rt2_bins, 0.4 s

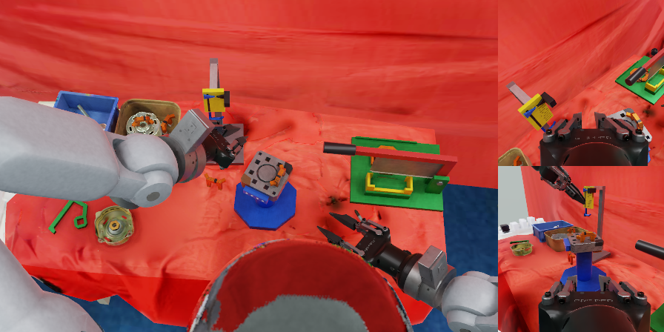R 374 -81 127, 54 77 -33, 82 -57 0, 35. L 490 98 226, 65 -39 -66, -63 -76 -17, 21. Camera -33 21 1107, 46 5 -89, 12 -99 0

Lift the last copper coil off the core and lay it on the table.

0 128 128 128 128 128 128 170 95 89 111 115 152 177 201
